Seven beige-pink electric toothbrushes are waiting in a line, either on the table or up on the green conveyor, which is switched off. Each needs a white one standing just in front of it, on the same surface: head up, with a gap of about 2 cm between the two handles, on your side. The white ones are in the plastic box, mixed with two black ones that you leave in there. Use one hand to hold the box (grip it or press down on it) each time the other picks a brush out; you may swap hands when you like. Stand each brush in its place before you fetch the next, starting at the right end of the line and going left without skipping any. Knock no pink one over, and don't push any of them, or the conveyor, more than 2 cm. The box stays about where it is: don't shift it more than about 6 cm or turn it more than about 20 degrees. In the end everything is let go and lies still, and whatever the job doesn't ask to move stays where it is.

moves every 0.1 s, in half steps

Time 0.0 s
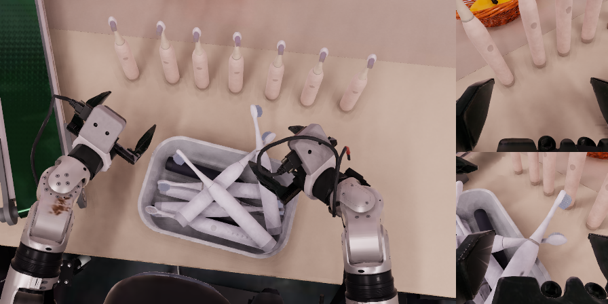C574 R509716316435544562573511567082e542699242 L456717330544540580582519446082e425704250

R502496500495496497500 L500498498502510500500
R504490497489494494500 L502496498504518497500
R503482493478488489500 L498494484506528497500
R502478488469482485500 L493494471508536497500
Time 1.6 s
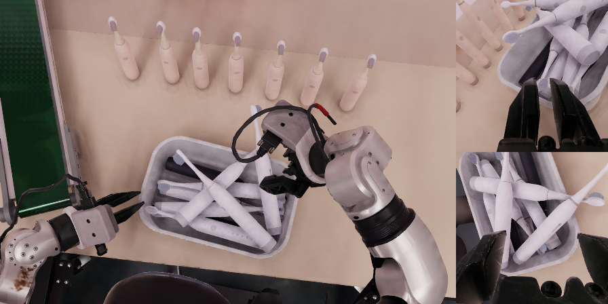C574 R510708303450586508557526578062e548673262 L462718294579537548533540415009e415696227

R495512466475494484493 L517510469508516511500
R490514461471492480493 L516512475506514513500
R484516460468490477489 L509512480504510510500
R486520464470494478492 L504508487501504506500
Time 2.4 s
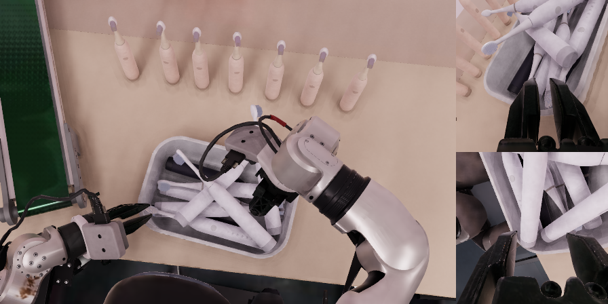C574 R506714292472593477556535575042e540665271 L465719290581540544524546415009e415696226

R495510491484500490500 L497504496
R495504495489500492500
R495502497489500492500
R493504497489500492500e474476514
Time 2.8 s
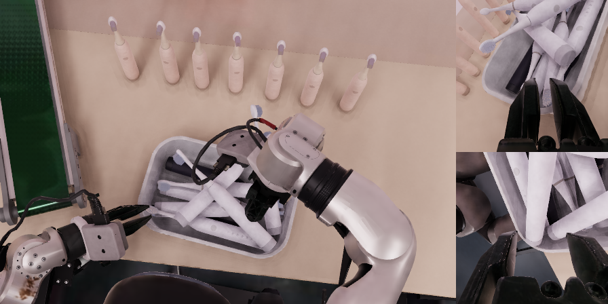C574 R505715290479593469556537574042e536664273 L465720290580540544524545414009e414696226

R496502501493502493500e479476511
R498500498496504499500
hold
R497496505
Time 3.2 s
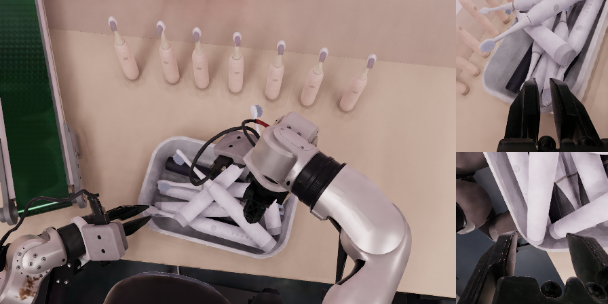C574 R504716289481592467557538573042e534662274 L465720290580540544524545414009e414695226

R497496507
R497496505
R497496505
R499496504
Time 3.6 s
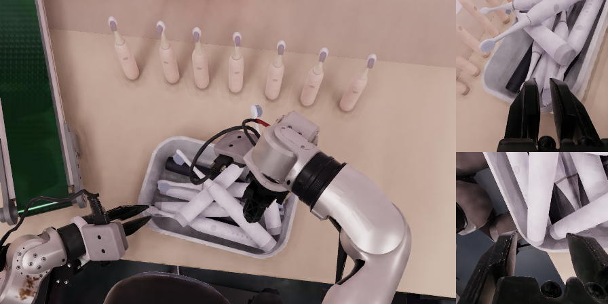C574 R504716290480592467558538572042e534662274 L465720290580540544524545414009e414695226

R499496504
hold
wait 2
R493510497 L500508502
R487524494498500500500 L501518504
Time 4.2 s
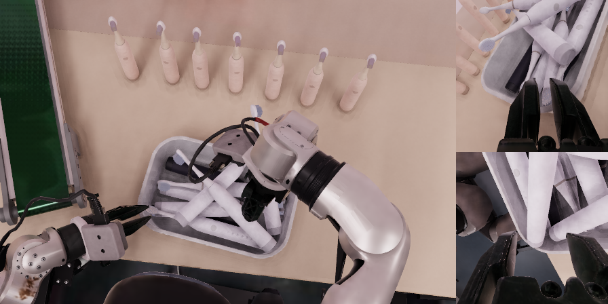C574 R503717290480592467557538573042e533662274 L464720290580540544524545414009e415696226

R480542489 L501530508500502500500
R476552488496502499500 L501538508
R478546491 L503536506
R485540496 L506532501
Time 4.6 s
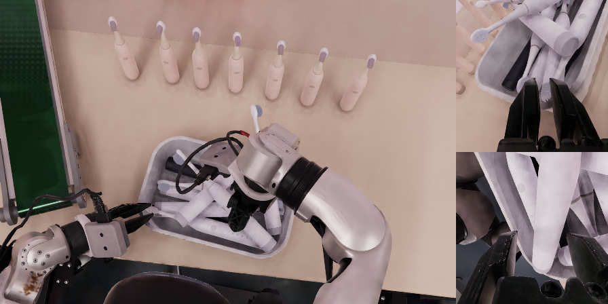C574 R498725287479591464557541571042e530669275 L465724291582538544524547415009e416698228

R494526501 L506526499
R498518502e496500501 L501528496493502505500
R503508504504500497460e500492502 L497526494493500507500
R501506494498500500460 L495524493491500507500
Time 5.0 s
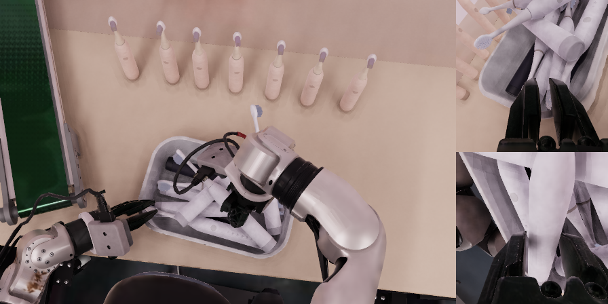C574 R498727288480592466558539571025e529670275 L466724293582535545525549416009e417699229

R503504495498500498474 L495524493491500507500
R503504495500500498476 L495524493491500507500
R503504495500500498476 L495524493491500505500
R504504497500500498476 L495524493491498507500
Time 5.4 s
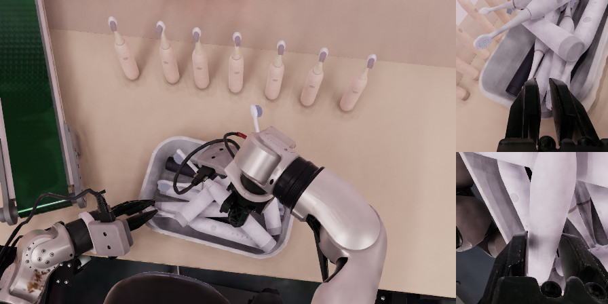C574 R498727288479592466558539571024e529669275 L466724293582535545524549416008e417699229

R508496499 L495524493491498507500
R514490502 L495524493491498507500
R526476508504502499490 L495524493491500505500
R530462514509502503490 L495524493489500506500
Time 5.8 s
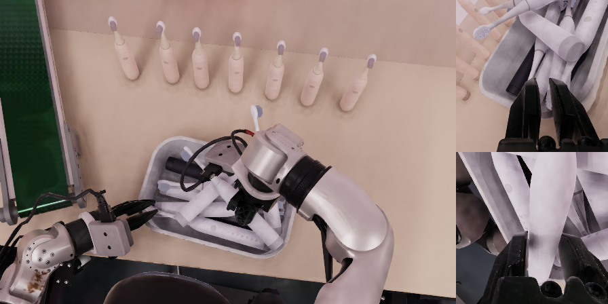C574 R501725289480592468559538571024e532667274 L466724293582535545524550417008e417699229

R538452520519508507490 L495524491489500506500
R542448524526512510490 L495524491489498506500
R545448529533516515490e571468459 L495524491491498505500
R545450531537516515490e567468451 L493524491491498505500
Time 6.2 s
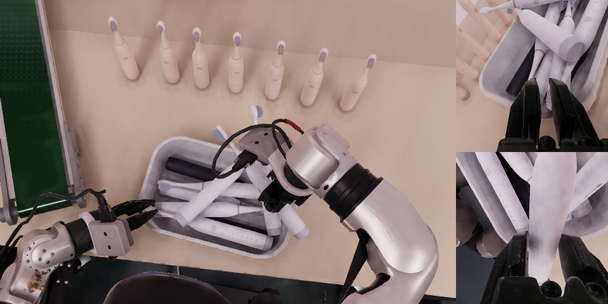C574 R512717294474595485566529569024e543662268 L466724293582535545525549417008e417699229

R523466521526510512490 L493524491491500505500
R522468525526510514490 L495524491489500508500
R537468533530514514490 L495522493491500507500
R535472529526512510490 L495522493491500507500
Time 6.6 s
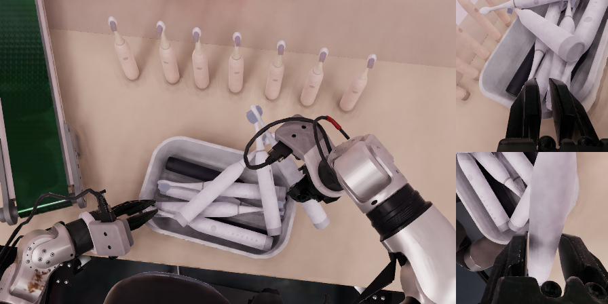C574 R520712298468595503571522567024e551660260 L466724293582535545525549417008e417699229

R531476530528512512490 L495524493491500505500
R540478536532516513490 L495522493491500505500
R557480544540524512490 L495522493491500505500
R550480547543522514490 L495522493491498505500
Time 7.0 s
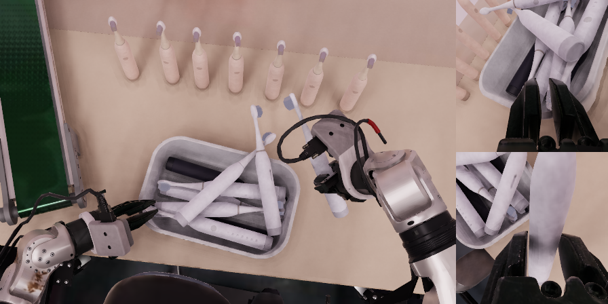C574 R530710302464591523578515561024e556660252 L467724293582535545524549417008e417699229

R546486548543524514490 L495522493491498505500
R542488548544524511490 L495522493491500505500
R538494549544526511490 L493522493491498507500
R536496549544528511490 L495522493491498507500
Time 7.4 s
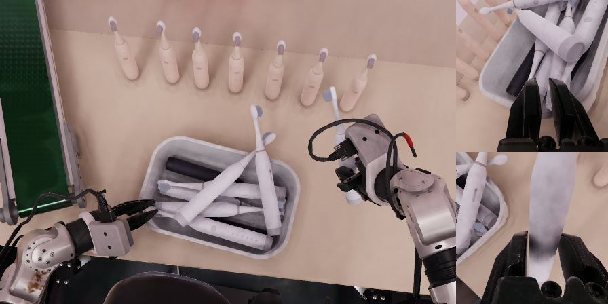C574 R538713308465581546586509550024e560663244 L467724293582535545525549417008e417699229

R528500548544528511490 L495522493491498505500
R528500548544530509490 L493522493491500505500
R523502547546530507490 L493522493491500505500
R517504544546532507490 L495522493491500505500
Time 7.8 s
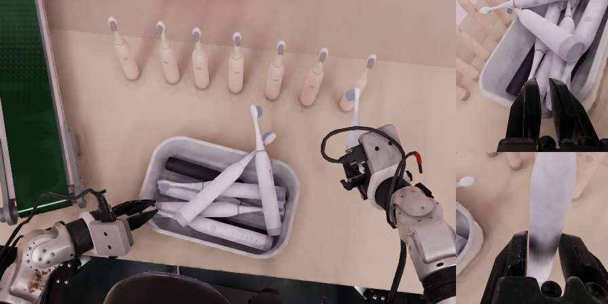C574 R542718313471567568593504536024e560669239 L467724293582535545524549417008e417699229

R515506542544532507490 L495522493491500505500
R514502540541532506490 L495522493491500505500
R513494530531522501490 L495522493491500505500
R514494524528520498490 L493522493491498505500
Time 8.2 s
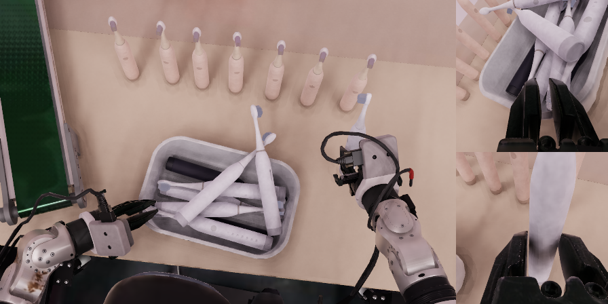C574 R542721318481551584598503520024e559678237 L467724293582535545524549417008e417699229

R512496522528520498490 L493522493491498505500
R509502519526520498490 L493522493491498505500
R512494512518514497490 L495522493491498505500
R510496511518512497490 L495522493491498505500
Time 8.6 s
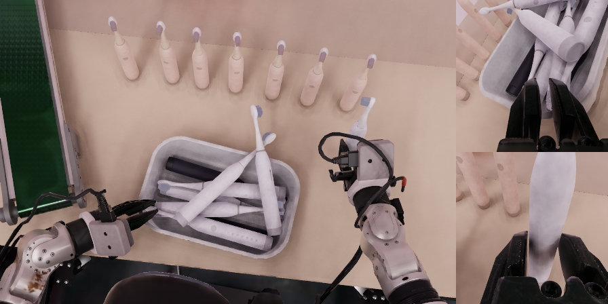C574 R543722321490541591599502510024e556684237 L467724293582535545524549417008e417699229

R506500511520514497490 L495522493491500505500
R504502514522518499490 L493522493491498505500
R507498509516512498490 L493522493491498505500
R507498505512510496490 L493522493491498505500
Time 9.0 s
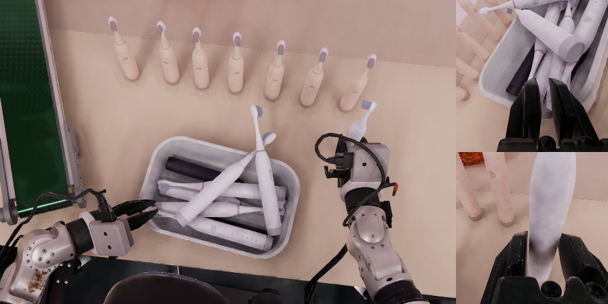C574 R543723323498532595600502502024e554689238 L467724293582535545524549417008e417699229

R505498505512508496490 L495522491491500505500
R501498504510506496490 L495522493491500505500
R502496502506502497490 L495522493491498505500
R502496498 L495522493491498505500
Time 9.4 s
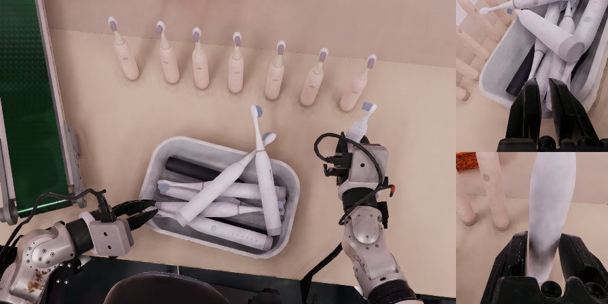C574 R544723323501529596600501498024e552690238 L467724293582535545524549417008e417699229

L493522493491498505500
R500496498 L493522493491498505500
R500496498 L493522493491498505500
R500496500 L495522493491498505500
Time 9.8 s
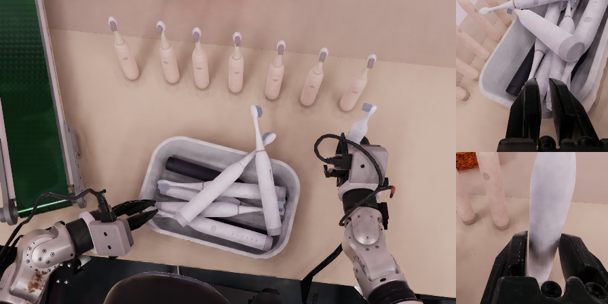C574 R544724323501529596600501498024e552690238 L467724293582535545524549417008e417699229

R500496500 L495522493491500505500
R500496500 L495522493491498505500
L495522493491498505500
L493522493491498505500
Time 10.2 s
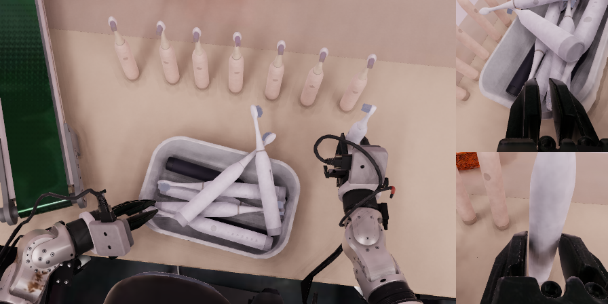C574 R544723323501529596600500499024e552690238 L467724293582535545524549417008e417699229

L493522493491498505500
L493522493491498505500
L495522493491498505500
L495522493491498505500
R499502508 L495518493491498505500
R500502516 L493514493491498505500
R503508532 L493516493491500505500
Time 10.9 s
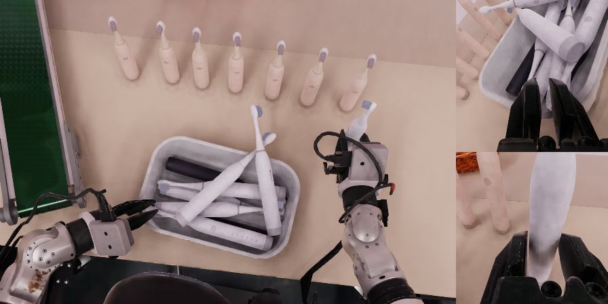C574 R544723325501527596600501499024e551691240 L467724293582535545525549416008e417699229

R505514544502502498490 L495516491491500505500
R507522545 L495516491493500505500
R510524539 L493516493493500505500
R510522523 L493516493493500505500
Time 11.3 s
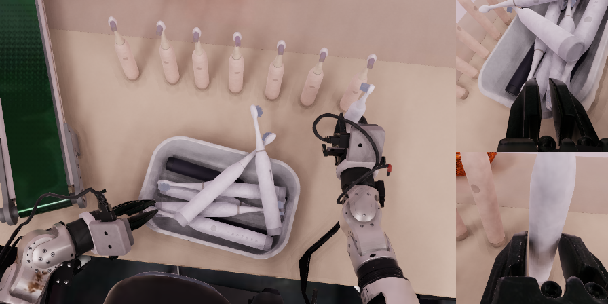C574 R544725333502526596600501498024e547693246 L467724293582536545525548416008e417699229

R505520509 L495516493493500505500
R500514502 L495516493493500505500
R496510503 L495516493493500505500
R496510503498498500519 L493516493493500505500
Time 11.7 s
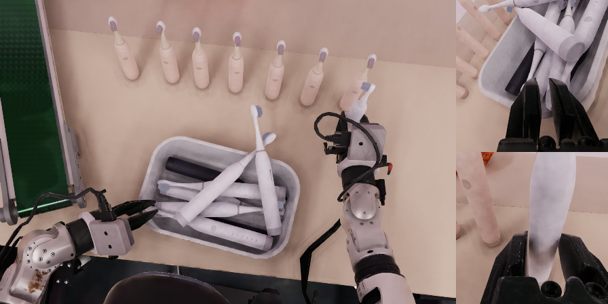C574 R545726333502525597600500498025e545694247 L467724293582536545525548416008e417699229

R496510501498498500519 L493516493493500505500
R496510501496498501514 L495516493493500505500
R496504501 L495516493493500505500
R496506501 L495516493493500505500
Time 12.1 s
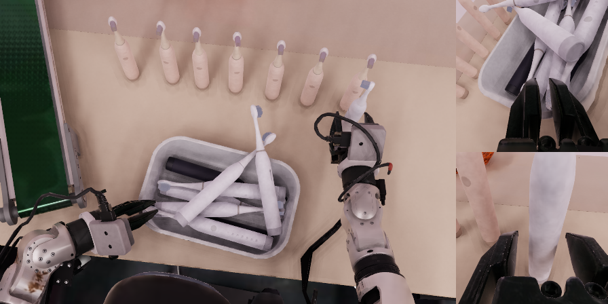C574 R545727333502526597600500498041e545694247 L467724293582536545525548416008e417699229

R496506501 L493516493495500505500
R494504501 L493516493495500505500
R496504490494496501500 L495516493493500505500
R497502480490494502500 L495516493493500505500
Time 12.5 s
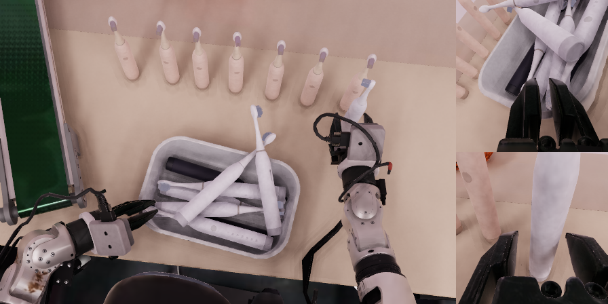C574 R545727333500528596600499500041e546693247 L466724293582536545525548416008e417699229

R494494464483486505500 L495516493493500505500
R495492452475480508500 L495516493493500505500
R493484442469474511500 L495516493493500505500
R489480439466474513500 L495516493495500505500
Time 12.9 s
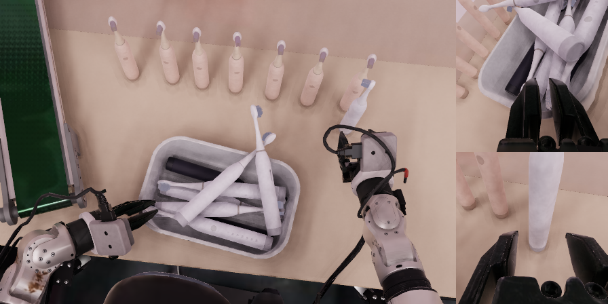C574 R546726324489543590599502512041e554686241 L466724293582536545525548416008e417699229

R491472441466476513500 L495516493495502505500
R489468441466476513500 L493516493495502505500
R486466446464478514500 L495516493493500505500
R482464450464478514500 L495516493493500505500
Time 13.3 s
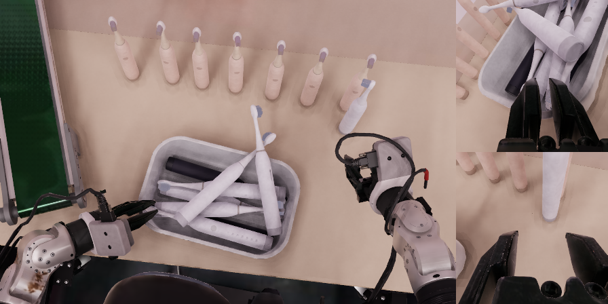C574 R545721314474560575596511525041e560673237 L466724292582536545525548416008e417699229

R475464459464480514500 L493516493493500505500
R474466462463482512500 L493516493493500505500
R467472467461482510500 L495516493493500505500
R461480468459484510500 L495516493493500505500
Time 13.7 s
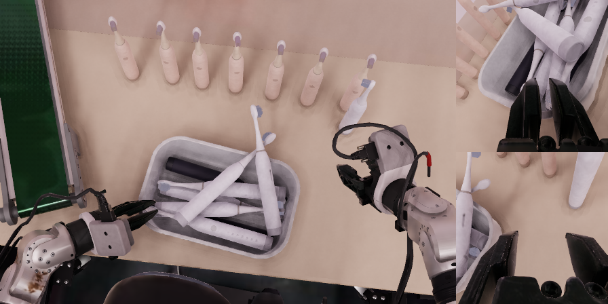C574 R539714309462573557591522534041e561666240 L466724292582536545525548416008e417699229

R455492469457484511500 L495516493493500505500
R453502471455486511500 L495516493493500505500
R448508476455488509500 L495516493493500505500
R448514476455490509500 L493516493493500505500
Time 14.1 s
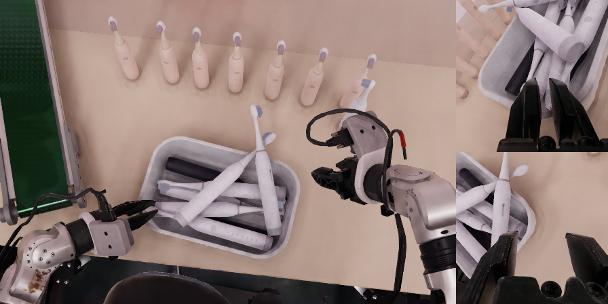C574 R529713305452581533586535537041e558665249 L466724292582536545525548416008e417699229

R452518477457490509500 L495516493495500505500
R461518482463492510500 L495516493495500505500
R474518488471496507500 L495516493493500505500
R483518493476498504500 L495516493493500505500
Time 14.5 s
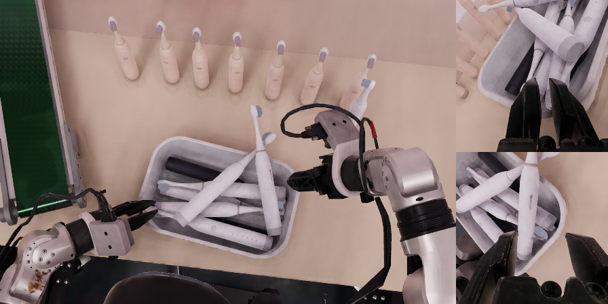C574 R520716302446583512581548534041e553666258 L466724292582536545525548416008e417699229

R483514495478498503500 L493516493493500505500
R488510498482498503500 L495516493495502505500
R491508497484498502500 L495514493495502505500
R494508499488498504500 L495514493495502505500
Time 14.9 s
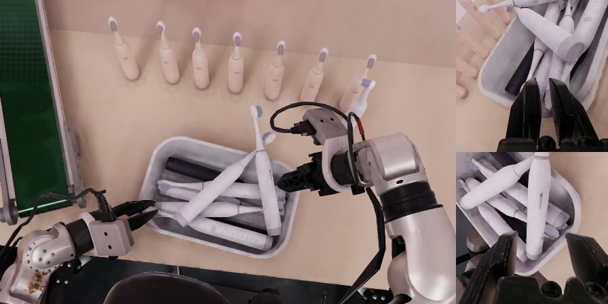C574 R517718301444583501579553531041e549667263 L466724292582536545525548416008e417699229

R494508499488498504500 L495514495495500505500
R492510499488500504500 L495514495495500505500
R494508501492500501500 L495514495495500505500
R500504502 L495514495495500505500
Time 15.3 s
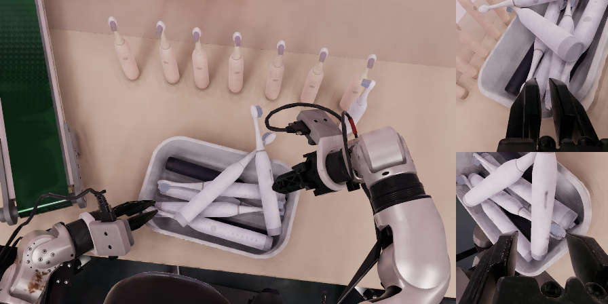C574 R515720300442581495577557528041e546667265 L466724292582536545525548416008e417699229

R503498504 L495514493493500505500
R501496506 L495514493493500505500
R501496506 L495514495495500505500
R501498504 L495514495495502505500
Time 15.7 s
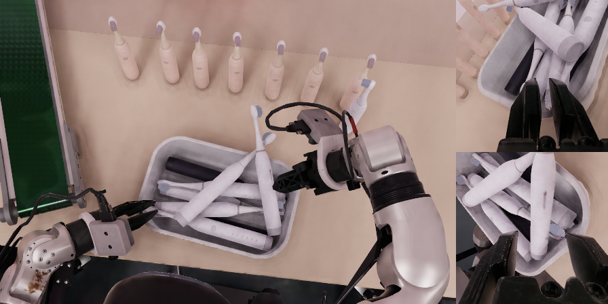C574 R515720300442581495577557528041e546667265 L466724292582536545525548416008e417699229

L495514495495502505500
L495514495495502505500
L495514495495500505500
L495514495495500505500
L495514495495500505500
L495514495495500505500
L495514495495500505500
L495514495495500505500
R492510501497498494500 L495514495495500505500
